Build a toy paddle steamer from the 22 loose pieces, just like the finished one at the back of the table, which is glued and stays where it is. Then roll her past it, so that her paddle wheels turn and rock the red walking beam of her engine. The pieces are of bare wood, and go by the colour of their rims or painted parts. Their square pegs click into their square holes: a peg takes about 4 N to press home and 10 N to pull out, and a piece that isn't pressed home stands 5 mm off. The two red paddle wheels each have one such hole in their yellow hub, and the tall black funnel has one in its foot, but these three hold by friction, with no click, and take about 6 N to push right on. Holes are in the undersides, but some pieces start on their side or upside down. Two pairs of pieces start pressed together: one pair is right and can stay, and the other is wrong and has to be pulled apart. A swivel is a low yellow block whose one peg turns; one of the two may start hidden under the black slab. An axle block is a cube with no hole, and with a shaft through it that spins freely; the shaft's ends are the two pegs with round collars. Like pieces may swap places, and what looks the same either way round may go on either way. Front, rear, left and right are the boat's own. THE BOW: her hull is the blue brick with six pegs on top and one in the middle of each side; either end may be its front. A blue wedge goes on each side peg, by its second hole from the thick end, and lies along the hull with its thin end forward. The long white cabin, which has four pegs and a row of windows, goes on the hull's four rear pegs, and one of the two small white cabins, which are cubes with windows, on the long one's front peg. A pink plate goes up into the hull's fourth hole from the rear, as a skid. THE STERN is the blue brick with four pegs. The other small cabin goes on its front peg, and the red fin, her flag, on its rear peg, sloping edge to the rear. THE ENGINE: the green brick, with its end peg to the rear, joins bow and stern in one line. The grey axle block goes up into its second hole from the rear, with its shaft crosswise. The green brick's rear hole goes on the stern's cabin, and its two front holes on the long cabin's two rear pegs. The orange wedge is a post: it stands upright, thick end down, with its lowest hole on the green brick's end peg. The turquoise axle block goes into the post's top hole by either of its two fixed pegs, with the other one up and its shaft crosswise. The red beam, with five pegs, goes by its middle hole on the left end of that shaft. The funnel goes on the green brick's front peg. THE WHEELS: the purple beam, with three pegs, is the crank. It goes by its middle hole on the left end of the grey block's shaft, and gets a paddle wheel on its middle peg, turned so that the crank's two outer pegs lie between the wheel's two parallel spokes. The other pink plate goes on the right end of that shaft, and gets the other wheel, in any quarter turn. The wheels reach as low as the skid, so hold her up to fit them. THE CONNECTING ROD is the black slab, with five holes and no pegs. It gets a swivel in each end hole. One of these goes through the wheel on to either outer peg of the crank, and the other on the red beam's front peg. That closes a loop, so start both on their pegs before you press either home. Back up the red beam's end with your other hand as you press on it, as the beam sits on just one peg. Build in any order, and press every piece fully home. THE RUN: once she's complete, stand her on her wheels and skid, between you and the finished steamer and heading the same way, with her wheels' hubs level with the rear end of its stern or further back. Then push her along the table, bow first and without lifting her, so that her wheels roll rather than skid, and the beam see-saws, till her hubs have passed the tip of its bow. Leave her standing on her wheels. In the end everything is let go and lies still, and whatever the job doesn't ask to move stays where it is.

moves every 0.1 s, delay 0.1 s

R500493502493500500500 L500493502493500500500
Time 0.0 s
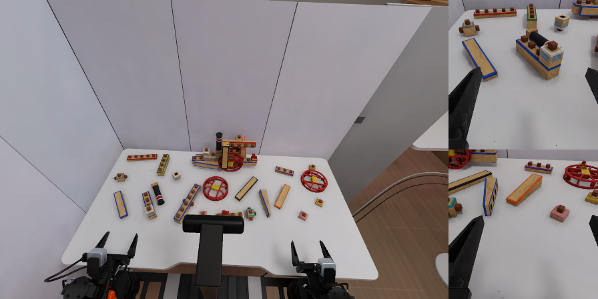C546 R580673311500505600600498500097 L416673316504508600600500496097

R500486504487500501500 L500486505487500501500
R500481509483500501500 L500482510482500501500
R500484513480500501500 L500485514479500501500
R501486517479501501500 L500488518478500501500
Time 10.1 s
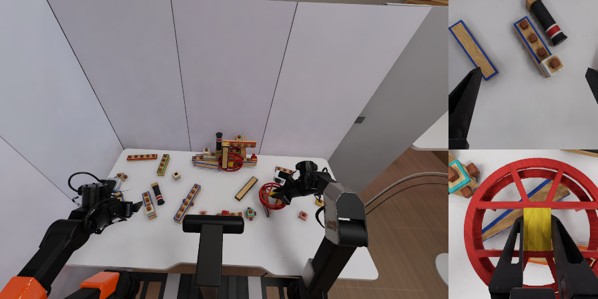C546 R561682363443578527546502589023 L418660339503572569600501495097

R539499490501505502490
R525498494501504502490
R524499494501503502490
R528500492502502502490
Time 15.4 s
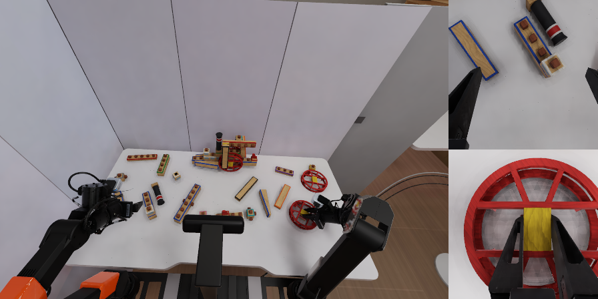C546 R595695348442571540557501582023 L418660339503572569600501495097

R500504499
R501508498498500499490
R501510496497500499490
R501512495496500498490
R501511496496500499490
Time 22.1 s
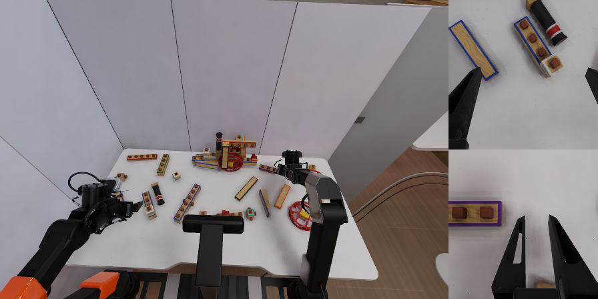C546 R587688403523571567595500468020 L418660339503572569600501495097

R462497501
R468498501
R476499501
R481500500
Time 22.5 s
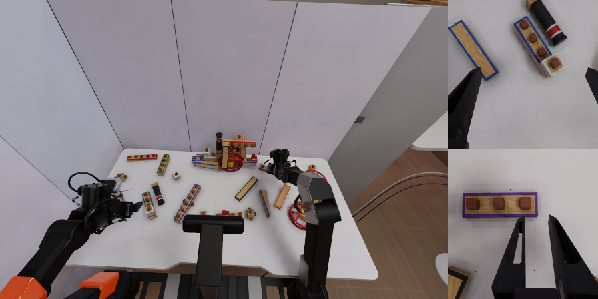C546 R574687403522571567595501469020 L418660339503572569600501495097

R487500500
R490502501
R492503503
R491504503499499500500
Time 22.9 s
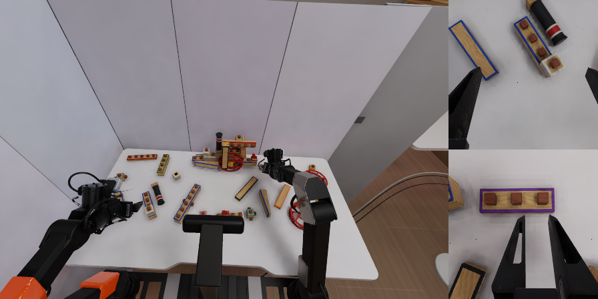C546 R570687403522571567595501469020 L418660339503572569600501495097

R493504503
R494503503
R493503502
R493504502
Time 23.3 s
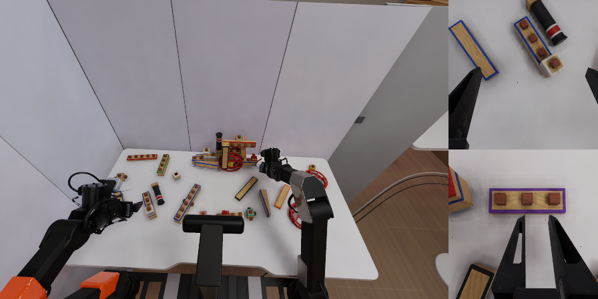C546 R567688405521571567595501470020 L418660339503572569600501495097

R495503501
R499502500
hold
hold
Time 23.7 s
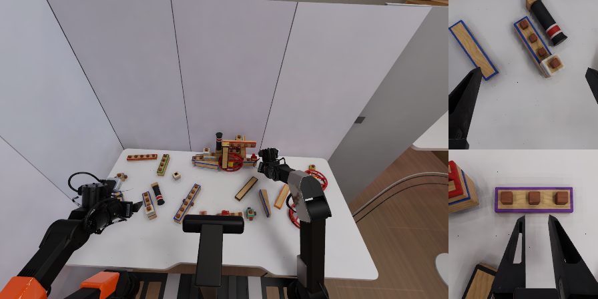C546 R565688405521571567595501470020 L418660339503572569600501495097

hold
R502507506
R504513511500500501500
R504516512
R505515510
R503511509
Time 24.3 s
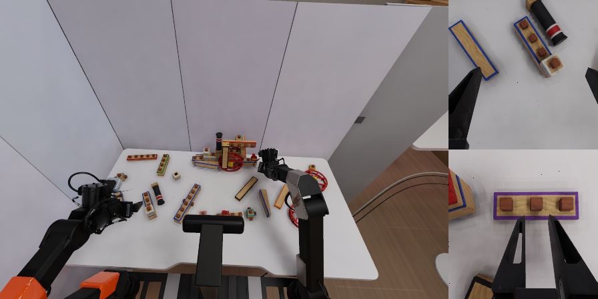C546 R566693408521571567595501469020 L418660339503572569600501495097

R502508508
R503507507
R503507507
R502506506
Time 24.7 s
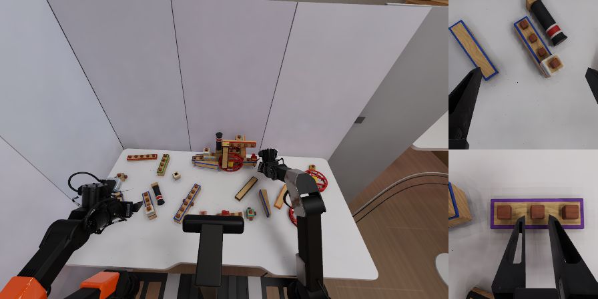C546 R567695410521571567595501469020 L418660339503572569600501495097

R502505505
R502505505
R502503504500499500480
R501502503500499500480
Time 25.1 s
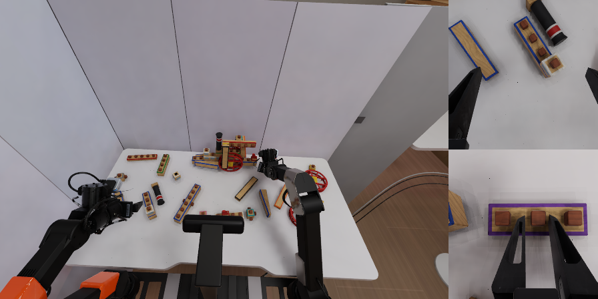C546 R567697412520571567595501470013 L418660339503572569600501495097

R501501501500500500488
R501500501500500500488
R501501501500500500488
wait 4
R501488498
R502476497500502501490
R510472487499508502490
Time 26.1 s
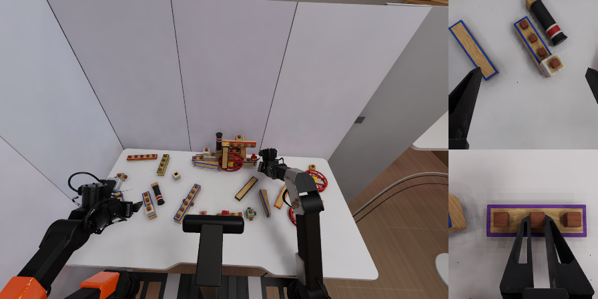C546 R568696412521573565595500470013 L418660339503572569600501495097

R517471479500513502490
R517477479500511501490
R518481477500512501490
R521485472499515502490
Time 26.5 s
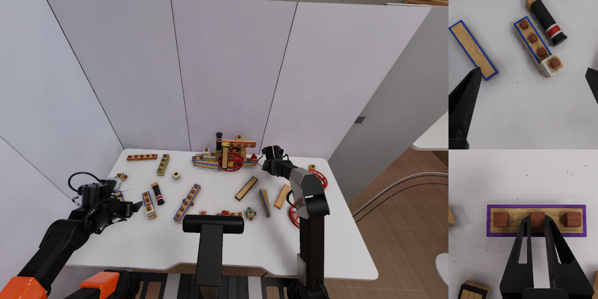C546 R574689404529575560589502454013 L418660339503572569600501495097

R518488475499512501490
R518488475499512501490
R520489471499515502490
R519490475499513501490
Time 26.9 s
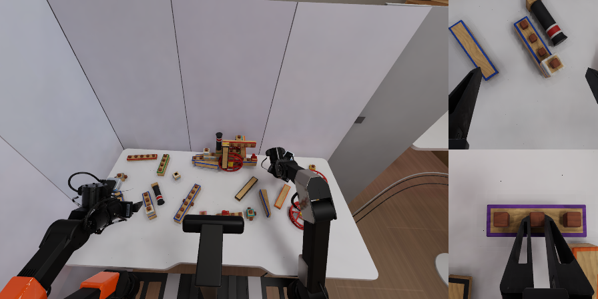C546 R582687394538578551578503438013 L418660339503572569600501495097

R520489475500512500490
R521490472500514500490
R519492474500513500490
R518491474500513500490
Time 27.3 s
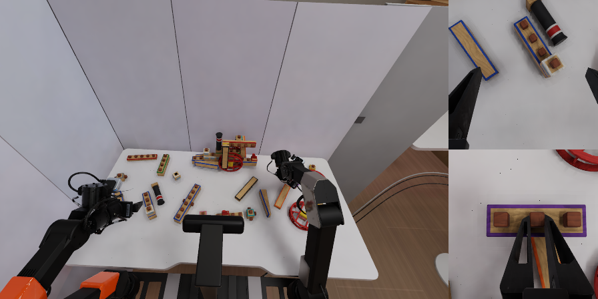C546 R589686384546578542566502425013 L418660339503572569600501495097

R521492470500515500490
R519493474500512500490
R519493474500512500490
R521494471500515499490
